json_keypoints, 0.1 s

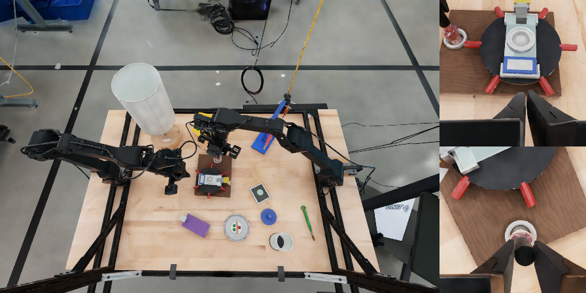R 99 24 77, -22 11 -97, 46 89 0, 14. L -7 147 101, -2 -65 -76, -100 2 1, 0. Camera -253 6 932, 41 1 -91, 1 -100 -1
{"right": {"points": [125.4, 10.6, 193.3, 90.8, 8.9, 77.2, 106.7, 39.3, 77.1]}, "left": {"points": [-4.8, 224.4, 192.2, -16.8, 147.0, 100.8, 3.2, 146.6, 100.7]}}

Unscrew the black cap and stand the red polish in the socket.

{"right": {"points": [125.4, 10.2, 202.9, 94.1, 14.7, 86.7, 103.4, 32.4, 86.6]}, "left": {"points": [-4.8, 224.6, 192.3, -16.7, 147.0, 101.0, 3.3, 146.7, 100.9]}}
